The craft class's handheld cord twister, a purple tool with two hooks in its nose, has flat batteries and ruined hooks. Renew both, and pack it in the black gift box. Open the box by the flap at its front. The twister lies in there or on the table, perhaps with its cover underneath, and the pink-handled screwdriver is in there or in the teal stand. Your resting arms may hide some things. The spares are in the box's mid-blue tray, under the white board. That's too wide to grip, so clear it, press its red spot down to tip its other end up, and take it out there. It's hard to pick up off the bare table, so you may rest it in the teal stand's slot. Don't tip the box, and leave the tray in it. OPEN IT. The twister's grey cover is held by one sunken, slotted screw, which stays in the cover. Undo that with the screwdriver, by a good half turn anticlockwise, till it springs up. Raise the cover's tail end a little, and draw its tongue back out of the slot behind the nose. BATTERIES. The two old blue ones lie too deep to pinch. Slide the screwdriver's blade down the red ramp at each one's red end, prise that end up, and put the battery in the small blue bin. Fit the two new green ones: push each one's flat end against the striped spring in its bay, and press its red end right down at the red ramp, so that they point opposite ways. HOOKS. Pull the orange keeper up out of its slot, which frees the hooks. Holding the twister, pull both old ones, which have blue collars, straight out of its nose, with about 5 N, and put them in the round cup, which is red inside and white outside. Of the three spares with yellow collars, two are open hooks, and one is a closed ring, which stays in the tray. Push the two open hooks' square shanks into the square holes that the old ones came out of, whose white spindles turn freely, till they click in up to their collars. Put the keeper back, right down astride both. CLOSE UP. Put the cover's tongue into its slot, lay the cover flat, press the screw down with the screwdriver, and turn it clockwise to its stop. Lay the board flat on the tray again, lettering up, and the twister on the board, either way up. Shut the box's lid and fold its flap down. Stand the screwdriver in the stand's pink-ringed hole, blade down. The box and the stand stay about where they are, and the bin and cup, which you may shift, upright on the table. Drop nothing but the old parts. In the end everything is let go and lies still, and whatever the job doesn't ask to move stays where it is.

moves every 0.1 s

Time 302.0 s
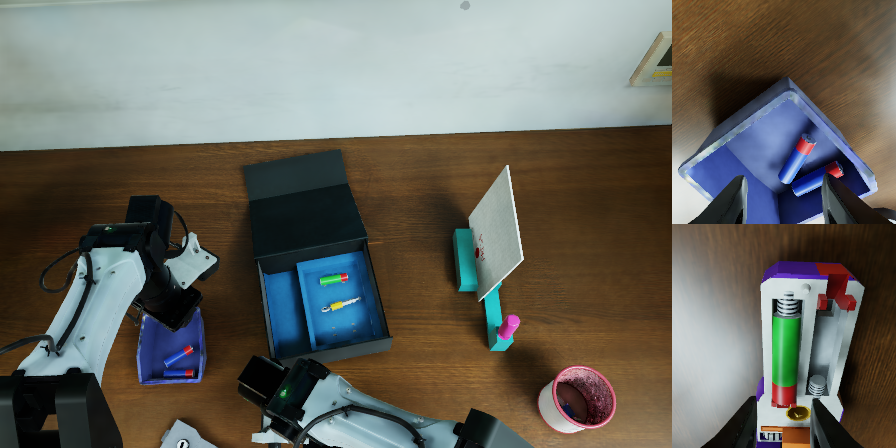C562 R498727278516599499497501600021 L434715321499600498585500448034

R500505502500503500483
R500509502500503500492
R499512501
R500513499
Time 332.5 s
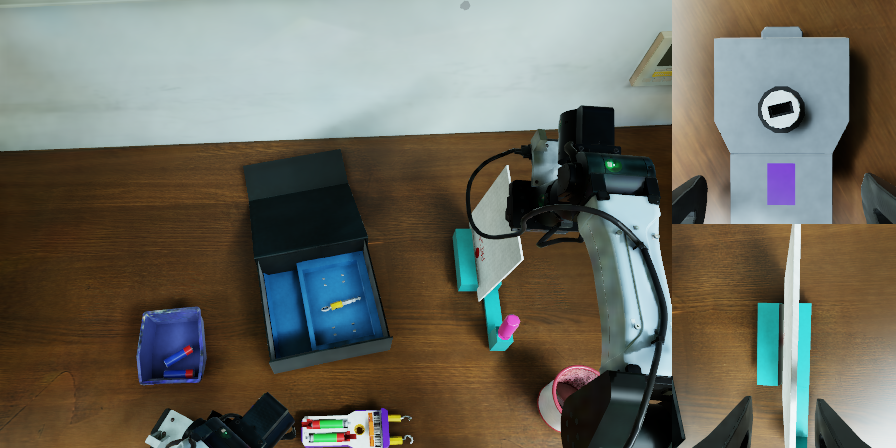C562 R566685354488593535599513501030 L447735271462591515543503590062

L499500500500501500463
L499500500500501500482
L499500499500501500491
L499500499501500500491
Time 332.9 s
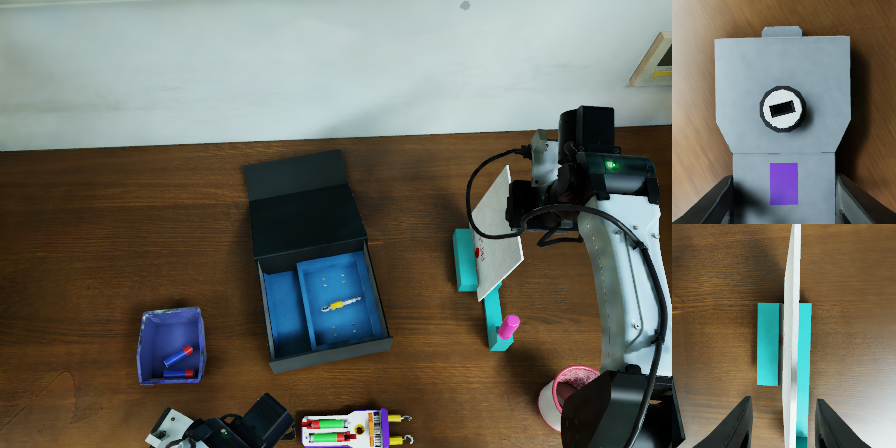C562 R566685354488593535599513501030 L447735271462591516544503590043

L500500500501500500491
L500476500
L500452500
L513446509499510497490
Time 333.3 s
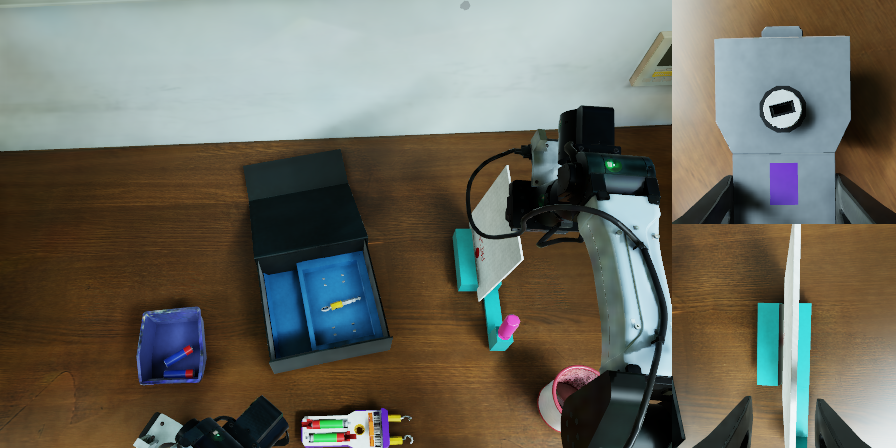C562 R566685354488593535599513501030 L444727268459590512545509589043

L529454519497519492490
L534468514490532494490
L536475509484540494490
L539477508483546494490
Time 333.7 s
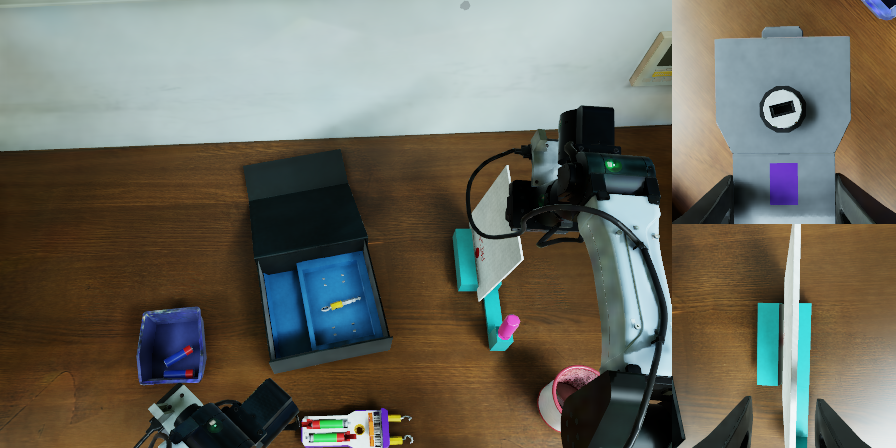C562 R566685354488593535599513501030 L452717272467593515569513572043

L539478507482548494490
L540480506483550494490
L540480506484551494490
L540479505485552493490
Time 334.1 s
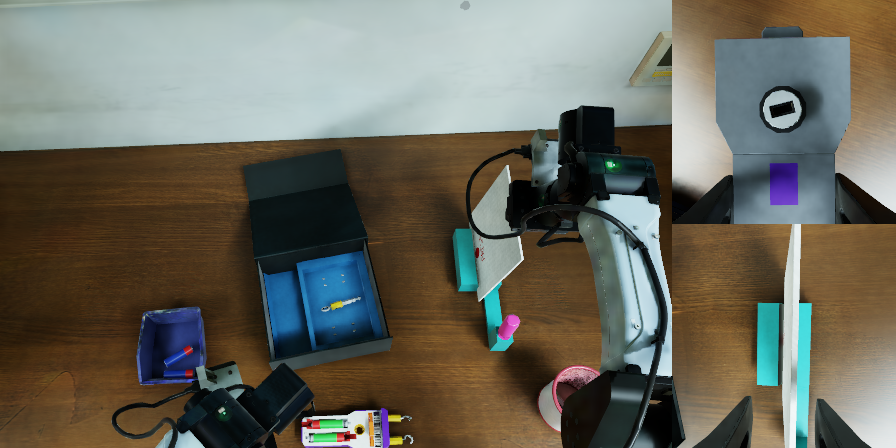C562 R566685354488593535599513501030 L460712274476596514592518535043

L540478505486553493490
L541482505488554492490
L541486505489554492490
L540494504491554492490
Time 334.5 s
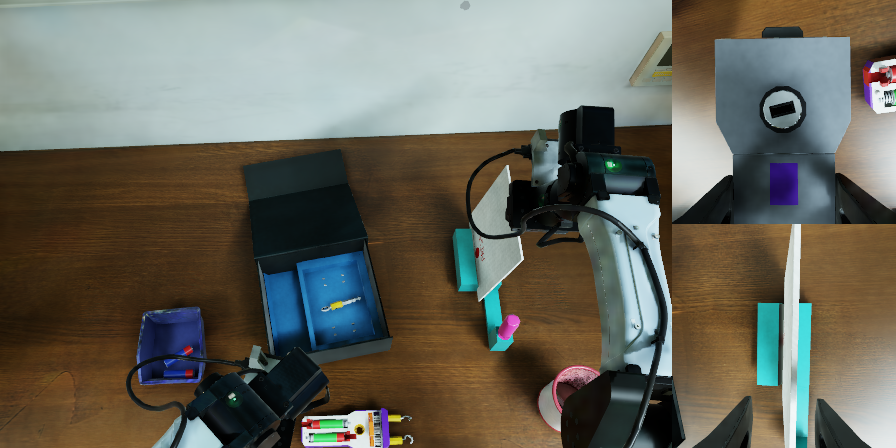C562 R566685354488593535599513501030 L470707276488599510596514477043

L541500504492554491490
L542504504494554490490
L542505504495554490490
L542505504496555489490
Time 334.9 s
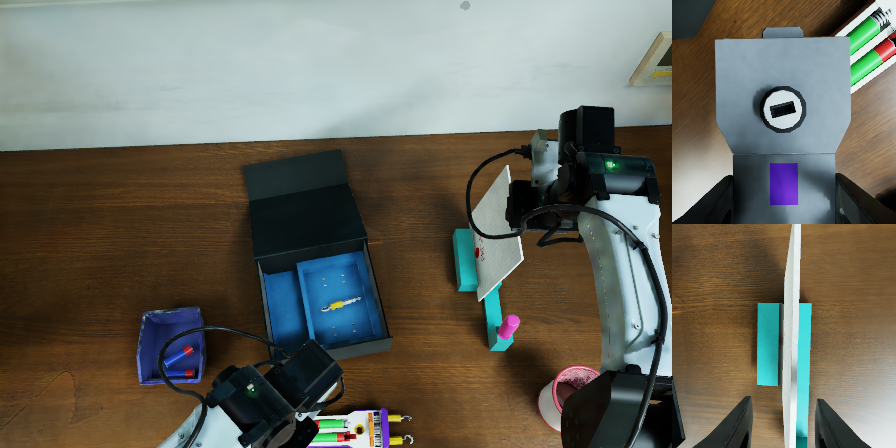C562 R566685354488593535599513501030 L479711279498600508573507432043

L542505503497555488490
L543505503499555488490
L543505503500555487490
L538507501500547488490
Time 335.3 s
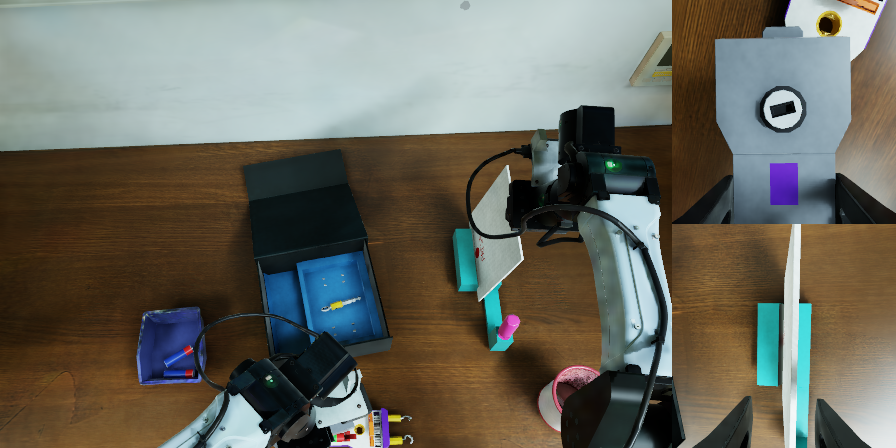C562 R566685354488593535599513501030 L488716282509599505531502405043

L533508500500540489490
L524510498499526491490
L517514495498516494490
L511512493496509496490
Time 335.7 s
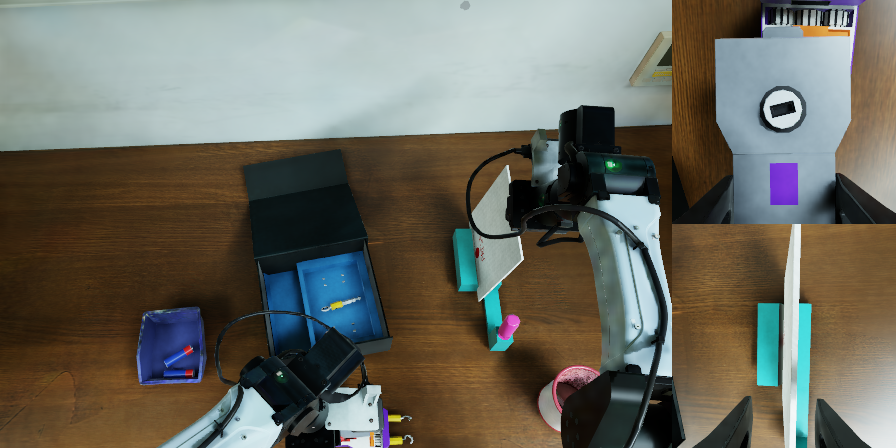C562 R566685354488593535599513501030 L493720284516599505506504400043

L507508492495505497490
L508502493496503496490
L509500494496502496490
L509500494496502496490
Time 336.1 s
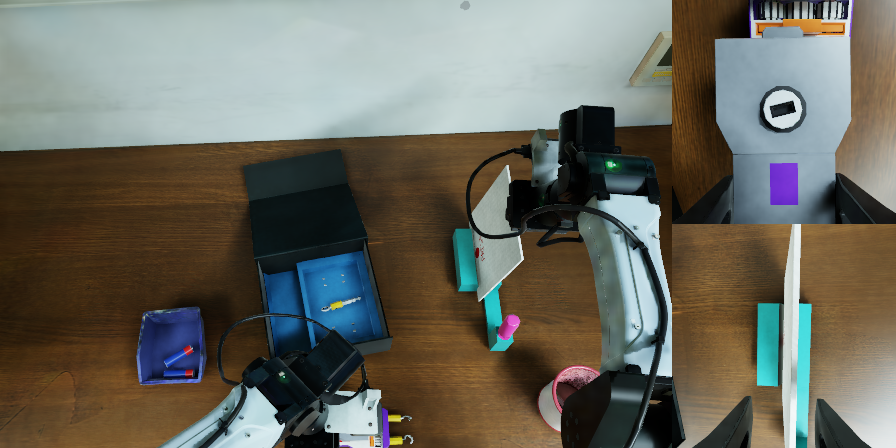C562 R566685354488593535599513501030 L493721283516599504504503400043

L509500494496502496490
L508500495497501497490
L506499497498501498490
L504499499
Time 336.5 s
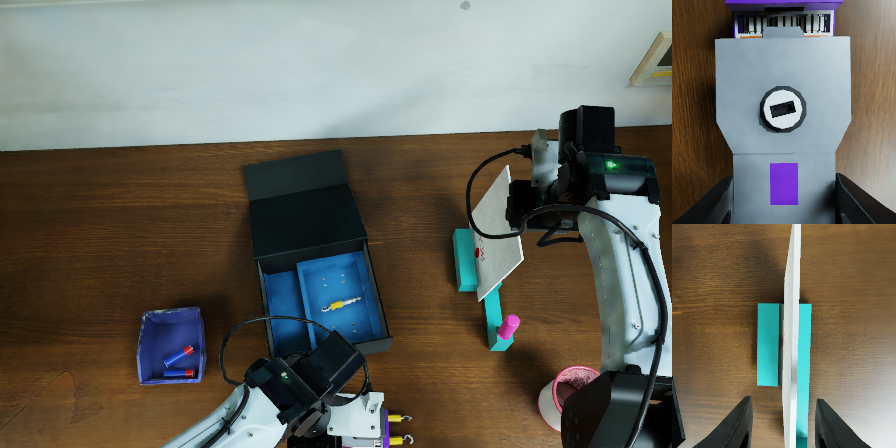C562 R566685354488593535599513501030 L495721282518598500502500400043

L503498501
L502498502
L502498502
L501498502
L501498502
L501498503
L501498503
L501498503
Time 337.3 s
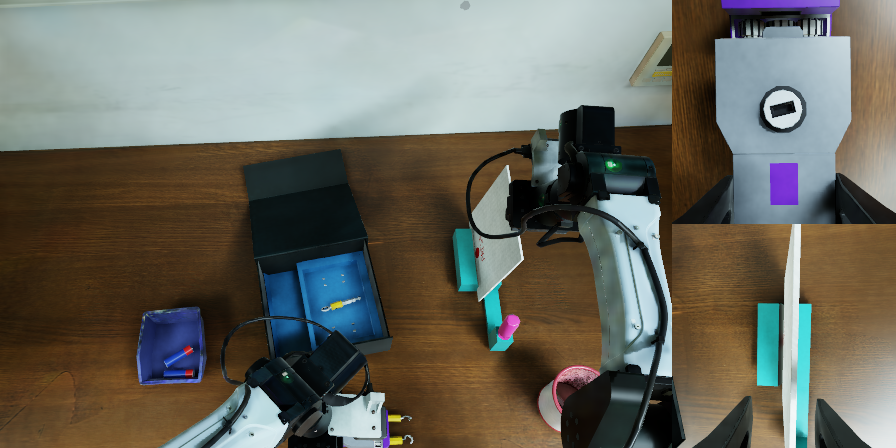C562 R566685354488593535599513501030 L495721281519598500502499400043

L501498502
hold
hold
hold
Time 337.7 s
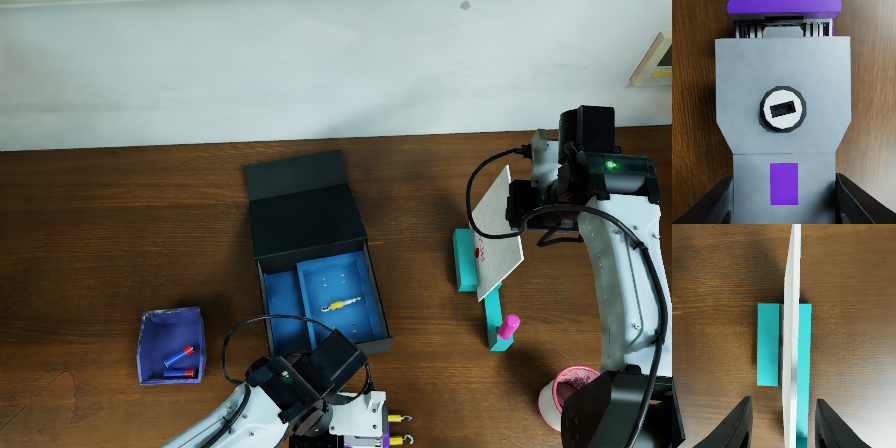C562 R566685354488593535599513501030 L496721282519598500502500400043

hold
L499503500
L499506500
L499509500
L498512498500500500490
L496512496
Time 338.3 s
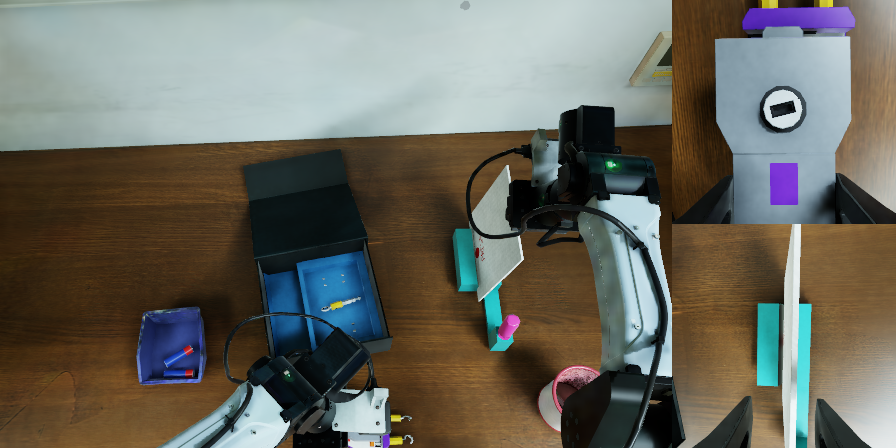C562 R566685354488593535599513501030 L498721284522598503502502400043

L493511493
L491511491497500503490
L491511492497500503490
L492511492497500503490
L492510492497500503490
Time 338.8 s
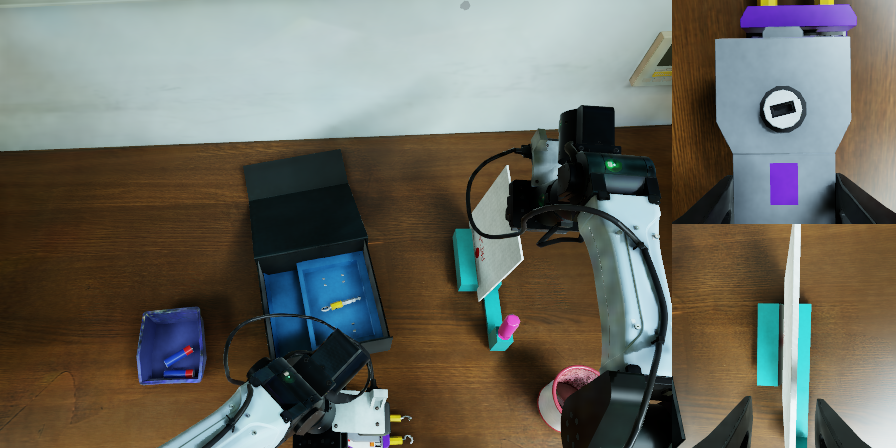C562 R566685354488593535599513501030 L497723283521598502502502400043

L493508493498500502490
L496504496
L498502498
L498501499
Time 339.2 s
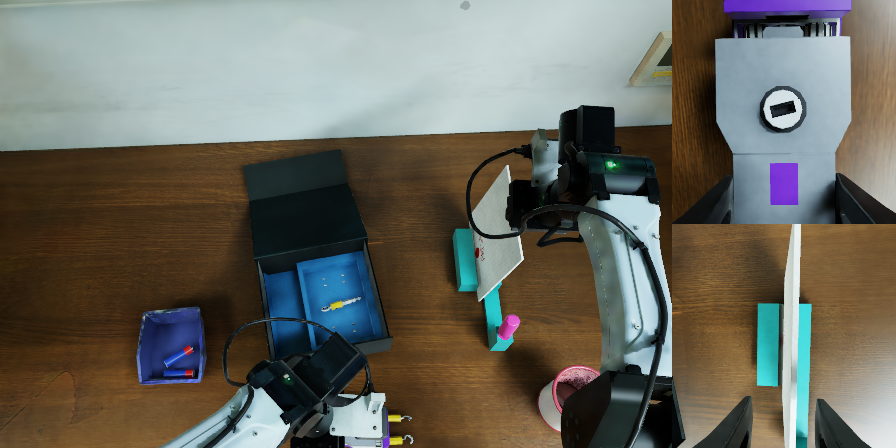C562 R566685354488593535599513501030 L496724282520598501502500400043

L498501499
L498500499
L498500499
L498500499
L498500499
L498500499
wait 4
L501503500500500502490
L503505501
L505506501500501503490
L504507500500501503490
L504506501500501503490
L503506501
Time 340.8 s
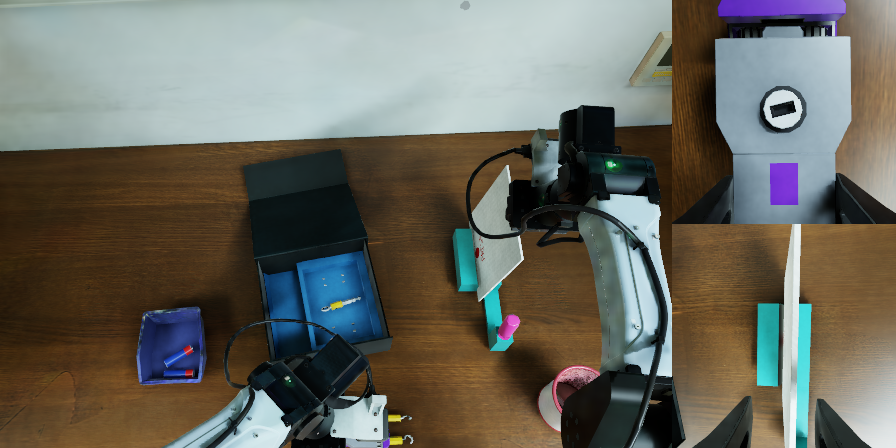C562 R566685354488593535599513501030 L496724282520598501501501400043

L503506501
L503506501
L503506501
L502503502
L502501503
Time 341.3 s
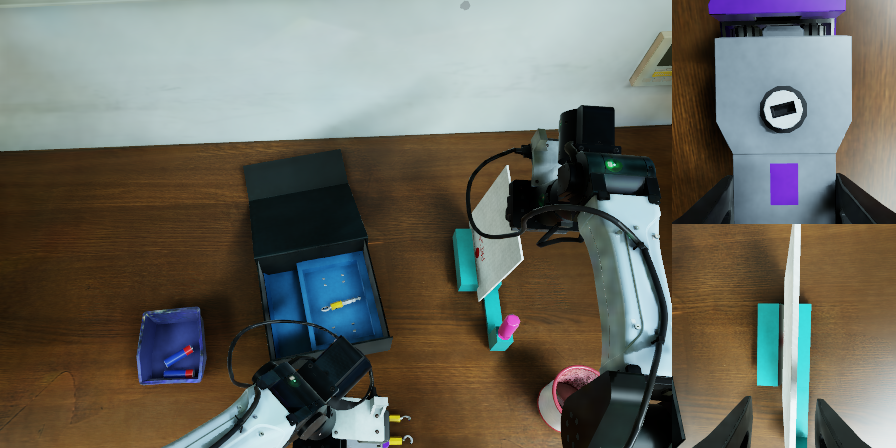C562 R566685354488593535599513501030 L497725281518598500500500400044

L502501503
L502501502
L501501502
L502501502
L501501502
L501501502
L501501502
L502501502
L501501502
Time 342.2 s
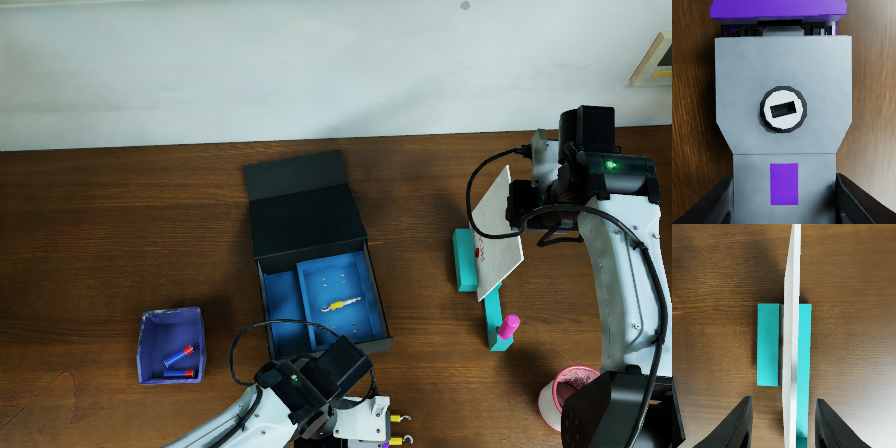C562 R566685354488593535599513501030 L497725281518598500500500400044

hold
hold
hold
L502501501
L504501501
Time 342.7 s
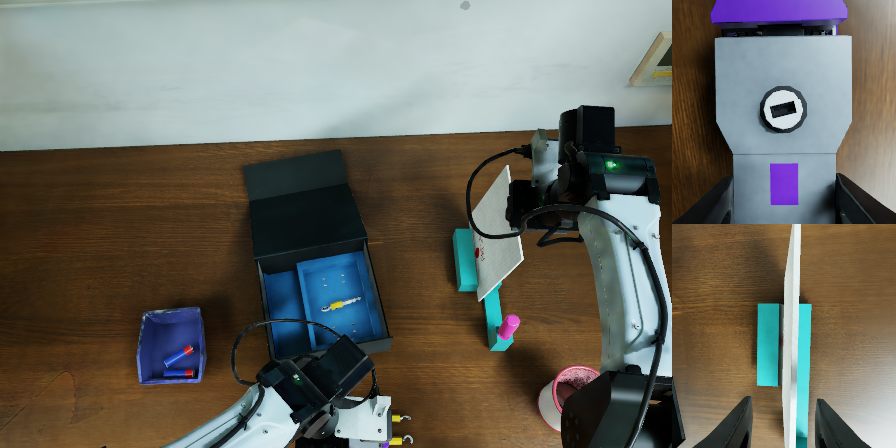C562 R566685354488593535599513501030 L497725281518598500500500400044

L505502501
L506502501501499501490
L505502501
L504502501
